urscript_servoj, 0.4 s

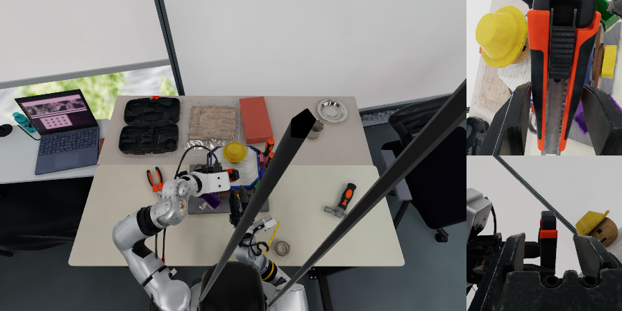R joints -17 -7 42 -36 32 -17 -36, 276 -16 289, 84 16 52, 52 -54 -66, 42. L joints -96 61 -41 -20 -33 68 -54, 323 40 283, 51 -53 -68, -84 -15 -52, 35. Camera -2 0 981, 49 -1 -87, -1 -100 0
servoj([-0.2965, -0.1219, 0.7404, -0.6217, 0.5530, -0.2900, -0.6214]) # right
rq_move(123) # right
servoj([-1.6759, 1.0660, -0.7131, -0.3483, -0.5823, 1.1893, -0.9509]) # left
rq_move(146) # left

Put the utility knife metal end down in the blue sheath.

servoj([-0.5069, -0.0613, 0.6015, -0.5011, 0.6733, -0.2083, -0.6343]) # right
rq_move(255) # left
